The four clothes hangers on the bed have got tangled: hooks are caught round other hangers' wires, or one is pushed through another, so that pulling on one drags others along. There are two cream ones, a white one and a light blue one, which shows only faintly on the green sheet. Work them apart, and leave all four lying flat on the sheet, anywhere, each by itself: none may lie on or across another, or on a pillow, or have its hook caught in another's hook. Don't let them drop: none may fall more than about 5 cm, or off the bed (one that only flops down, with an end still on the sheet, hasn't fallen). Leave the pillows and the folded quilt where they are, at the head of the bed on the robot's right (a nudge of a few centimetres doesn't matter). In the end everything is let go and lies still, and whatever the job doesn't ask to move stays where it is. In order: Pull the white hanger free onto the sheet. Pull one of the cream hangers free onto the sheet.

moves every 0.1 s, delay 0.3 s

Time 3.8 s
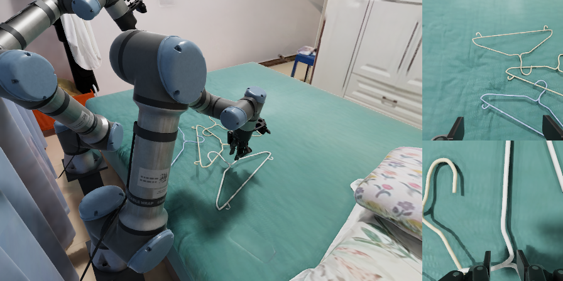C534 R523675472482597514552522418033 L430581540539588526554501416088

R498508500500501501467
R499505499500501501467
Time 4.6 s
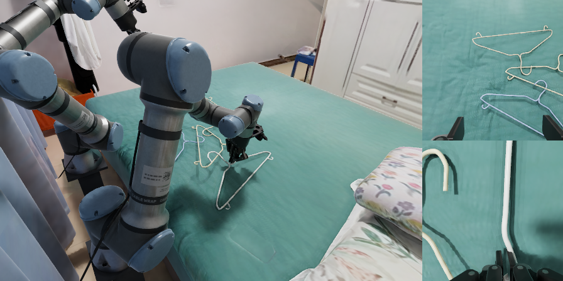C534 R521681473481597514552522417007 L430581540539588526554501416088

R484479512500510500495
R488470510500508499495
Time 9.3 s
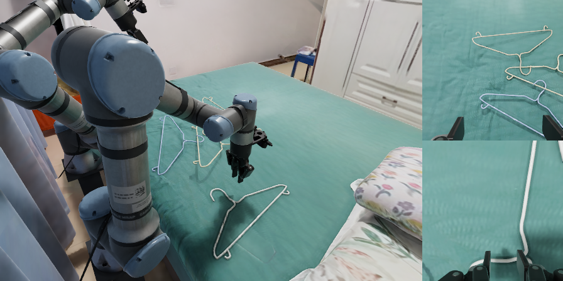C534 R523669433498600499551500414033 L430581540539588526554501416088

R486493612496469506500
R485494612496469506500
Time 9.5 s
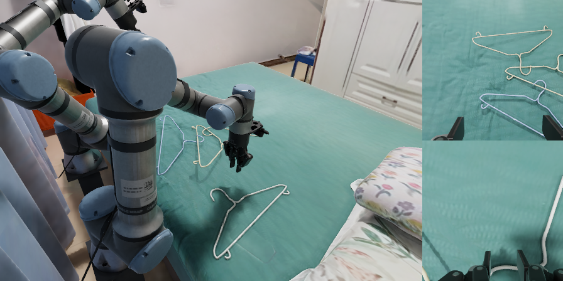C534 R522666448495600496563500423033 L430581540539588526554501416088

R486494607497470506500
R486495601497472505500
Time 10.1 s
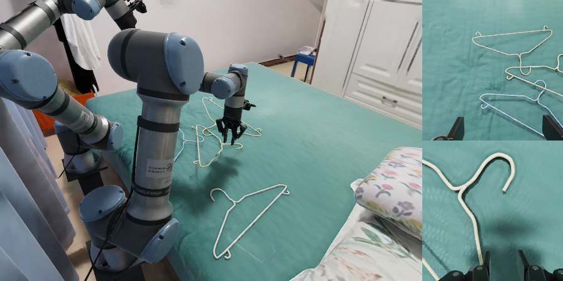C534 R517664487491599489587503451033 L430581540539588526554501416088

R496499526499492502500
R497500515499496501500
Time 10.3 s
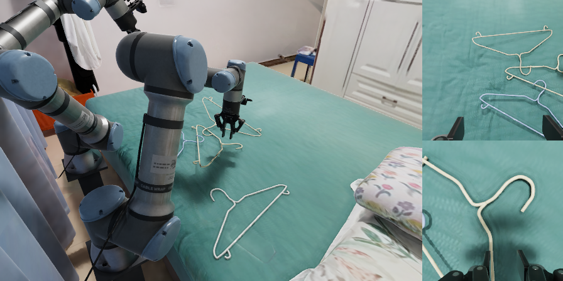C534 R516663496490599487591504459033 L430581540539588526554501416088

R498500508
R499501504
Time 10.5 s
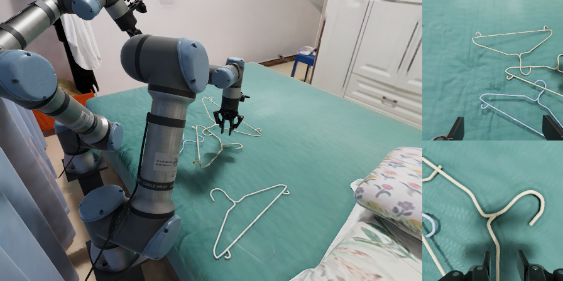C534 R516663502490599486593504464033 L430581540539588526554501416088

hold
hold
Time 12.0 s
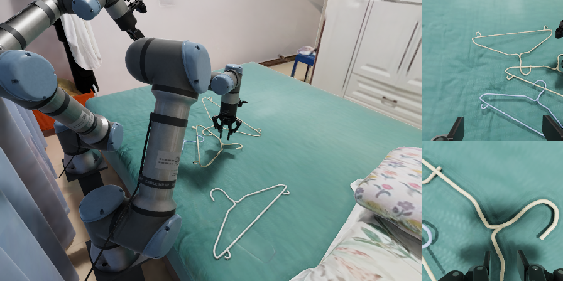C534 R514672503490598485594505467033 L430581540539588526554501416088

R498514497
R499508498500500500467
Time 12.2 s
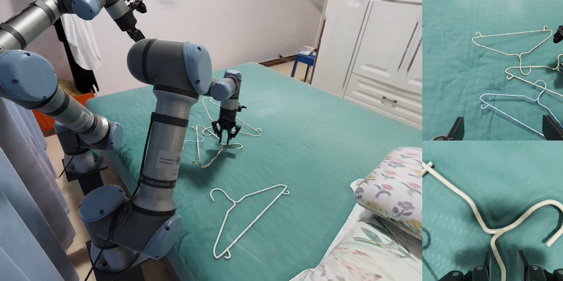C534 R514677503490598485594505467033 L430581540539588526554501416088

R500504499500500500467
R500502499500500500467
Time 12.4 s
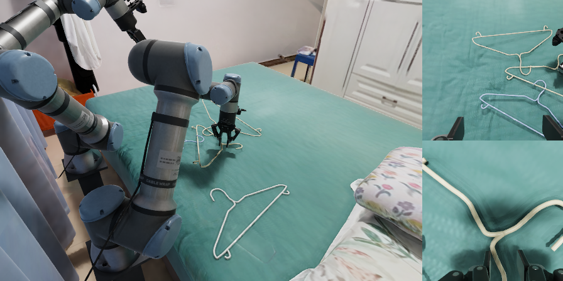C534 R513681502490598485594505467033 L430581540539588526554501416088

hold
R503499501501497498477
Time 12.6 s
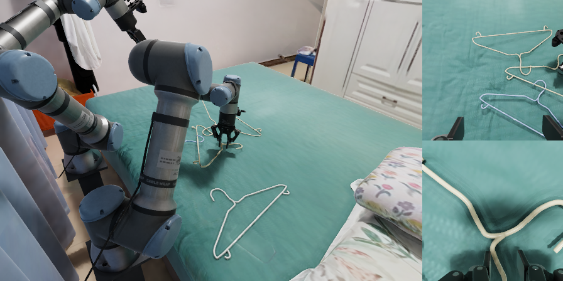C534 R513682502490598485594505467033 L430581540539588526554501416088

R506497503502494496492
R512494506505487492495
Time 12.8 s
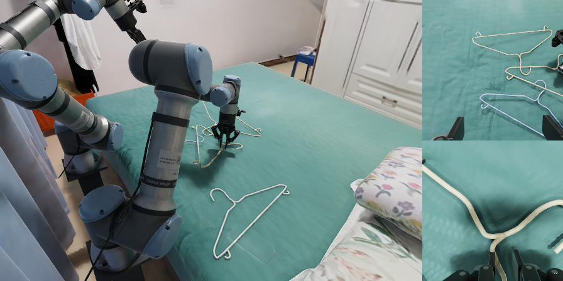C534 R513682502490598485594505467016 L430581540539588526554501416088

R517491510507481488495
R522487513509476484495
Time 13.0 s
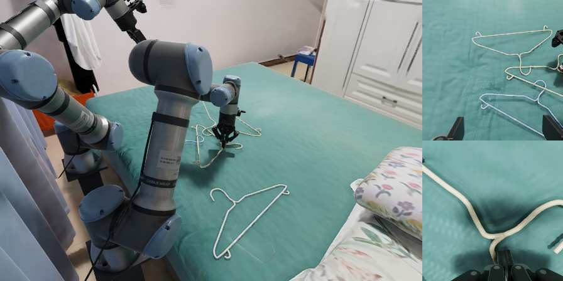C534 R513682502490598485594504467005 L430581540539588526554501416088

R524485516510473481495
R525482517511471479495
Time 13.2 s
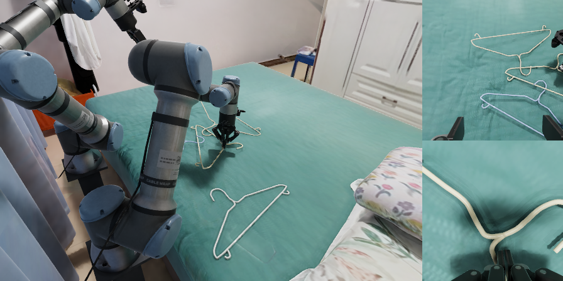C534 R515682502494599486596502471005 L430581540539588526554501416088

R524479517511470479495
R523476517511470478495
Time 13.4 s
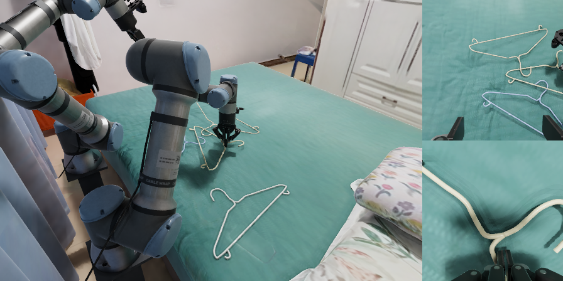C534 R517681504501599490598497481005 L430581540539588526554501416088

R522473516511470478495
R525470514509474479495
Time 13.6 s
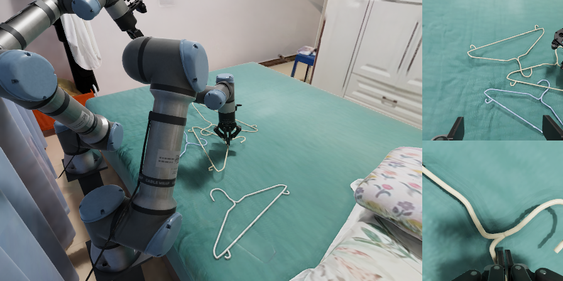C534 R520680506510599495599490492005 L430581540539588526554501416088

R528468512507478480495
R536468509503486483495
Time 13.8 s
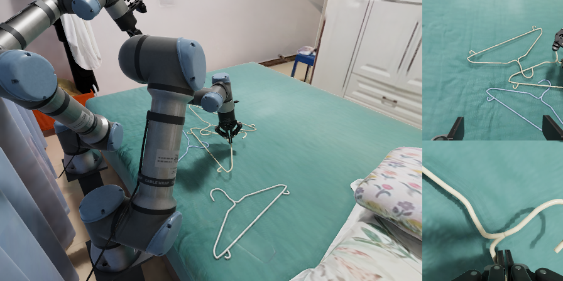C534 R523677508519598501598481504005 L430581540539588526554501416088

R544467507499494485495
R550467505497500486495
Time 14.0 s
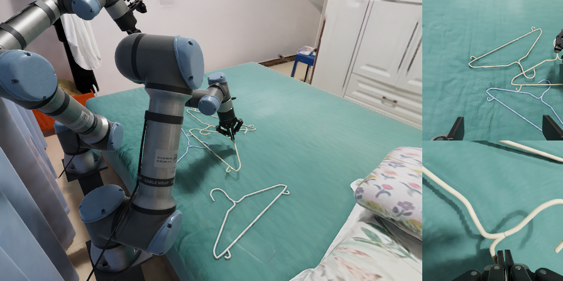C534 R526674509527596508595472514005 L430581540539588526554501416088

R555467504495504487495
R557469503494506488495
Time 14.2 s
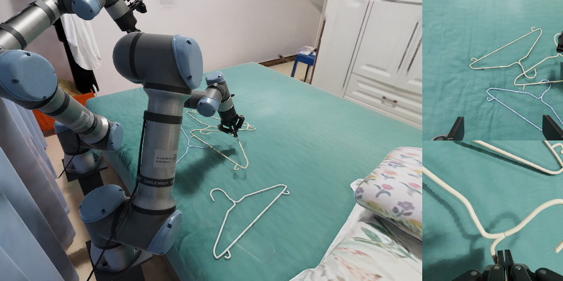C534 R528672510532594511592466520005 L430581540539588526554501416088

R558470502494507488495
R557468500494505490495
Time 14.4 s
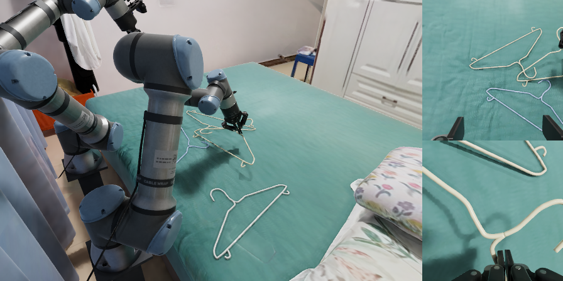C534 R535667511539591511589460522005 L430581540539588526554501416088

R556467498494504493495
R552477491493496502495
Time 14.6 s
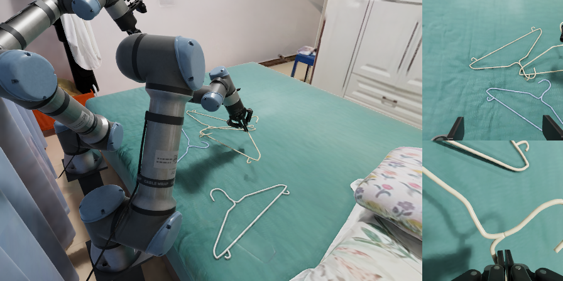C534 R542663512544590508587456521005 L430581540539588526554501416088

R548487486493489510495
R546513480492479521495
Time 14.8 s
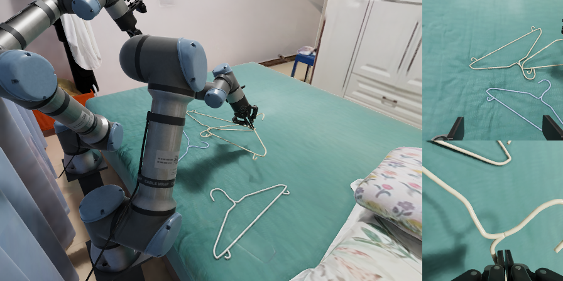C534 R549660512548588504586452519005 L430581540539588526554501416088

R544535477491472529495
R543552475491469532495
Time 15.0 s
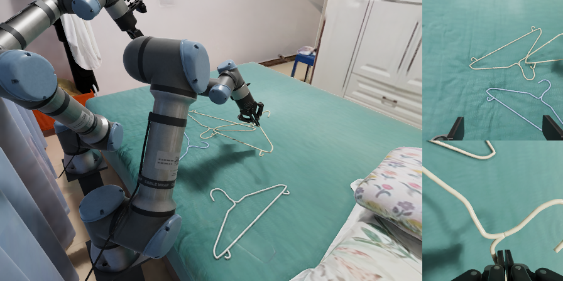C534 R555657511549587502585452521005 L430581540539588526554501416088

R542563474492469534495
R537561477493472530495
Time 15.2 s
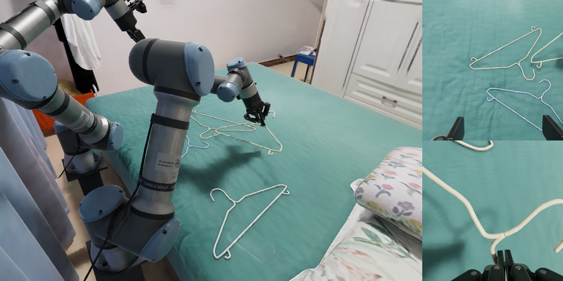C534 R561657509542591502587459529005 L430581540539588526554501416088

R533556479494476526495
R525544484496482520495
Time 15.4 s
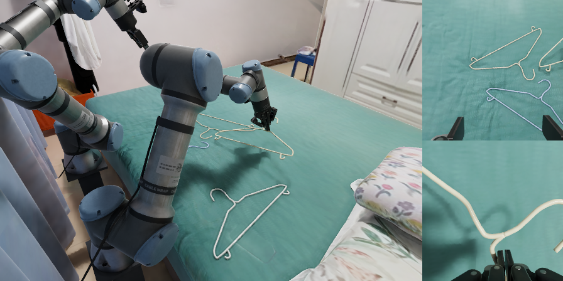C534 R566663506529596503587473541005 L430581540539588526554501416088

R519533487497487515495
R512521492498491510495
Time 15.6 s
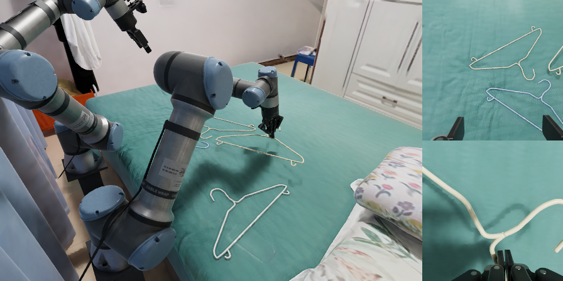C534 R569669504519598502585483550005 L430581540539588526554501416088

R508512495499495506495
R504506497499497503495
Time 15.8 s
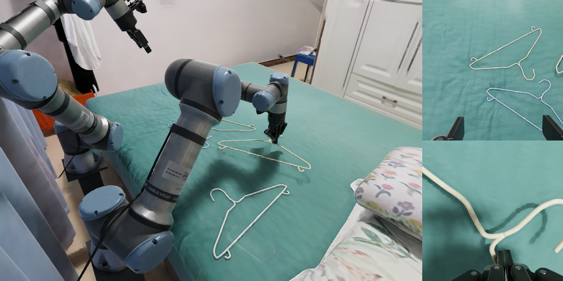C534 R574677501506600501580494560005 L430581540539588526554501416088

R502502499
hold
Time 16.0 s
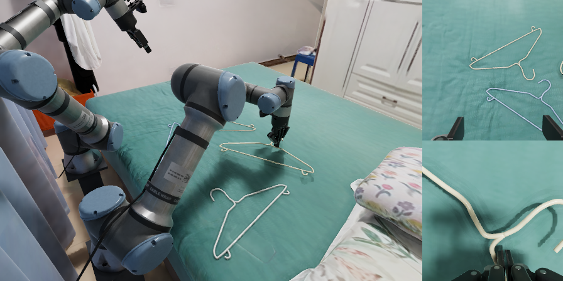C534 R575680500501600500578499563005 L430581540539588526554501416088

hold
hold
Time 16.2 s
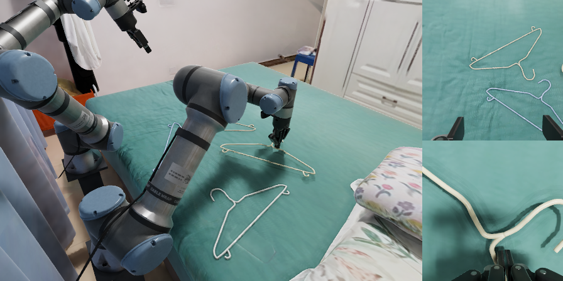C534 R576681499500600500577500564005 L430581540539588526554501416088

hold
hold
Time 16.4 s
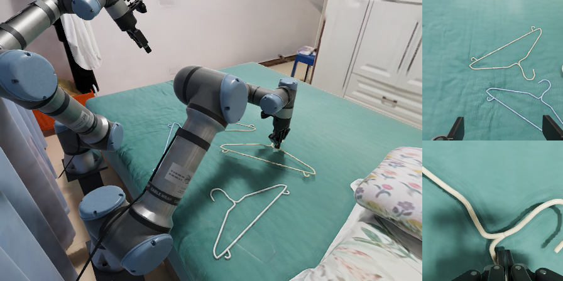C534 R576682499500600499576501565005 L430581540539588526554501416088

hold
hold
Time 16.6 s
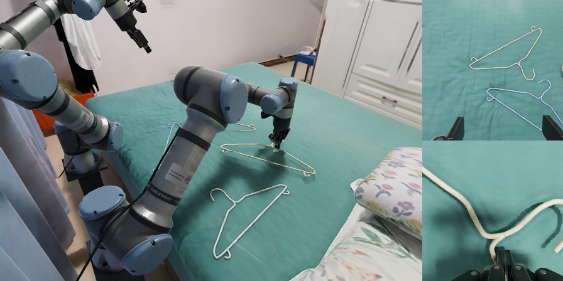C534 R576682499499600499576501565005 L430581540539588526554501416088

R500504500501500499495
R500507500501500498495
R500511500
R500512500
R500509500500500499528
